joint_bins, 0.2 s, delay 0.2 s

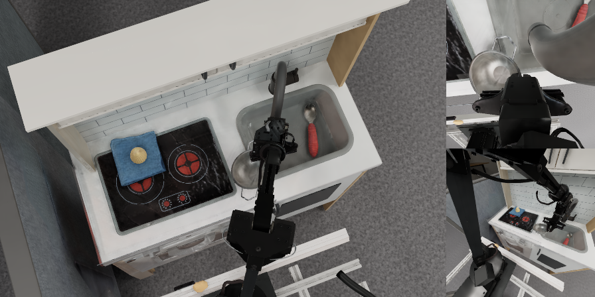R joints -31 20 13 -3 68 -22, 268 -160 133, -20 1 -98, -10 -100 1, 6. Camera 2 39 1325, 26 -9 -96, -31 -95 0

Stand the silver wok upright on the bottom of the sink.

119 139 113 133 135 122 0
